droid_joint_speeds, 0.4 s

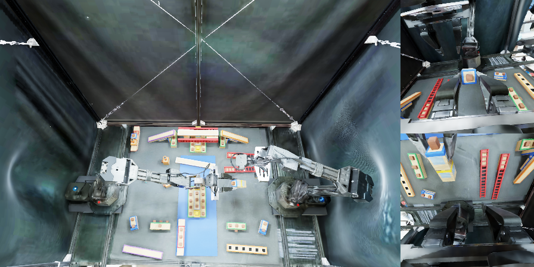R joints -23 -29 30 2 87 -20, 72 -274 227, 0 3 -100, 100 -3 0, 46. L joints 2 26 11 1 -31 6, 20 -174 202, 1 -100 -9, -99 0 -10, 31. Camera -248 -11 1233, 45 0 -89, 1 -100 1

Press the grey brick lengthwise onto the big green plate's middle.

[0.85, 0.01, -0.07, -0.26, -0.20, 0.84, 0.32, 0.00, 0.00, 0.02, -0.02, -0.06, 0.03, 1.00]
